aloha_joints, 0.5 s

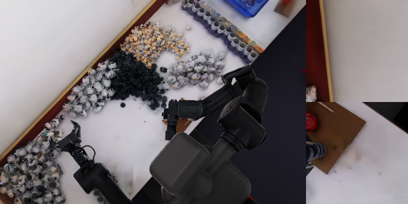R joints -8 -50 67 -126 59 33 77, 209 -159 64, 0 0 -100, 81 59 1, 27. L joints 1 11 -4 -91 8 13 -5, 567 238 168, 96 -13 -24, -15 -99 -3, 107. Camera 175 7 1433, 11 -12 -99, -74 -67 0
[0.012, 0.198, -0.070, -1.596, 0.142, 0.227, -0.083, 1.00, -0.133, -0.881, 1.173, -2.204, 1.031, 0.578, 1.352, 0.26]

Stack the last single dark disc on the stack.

[0.012, 0.198, -0.070, -1.596, 0.142, 0.227, -0.083, 1.00, -0.117, -0.889, 1.179, -2.188, 1.031, 0.575, 1.321, 0.11]
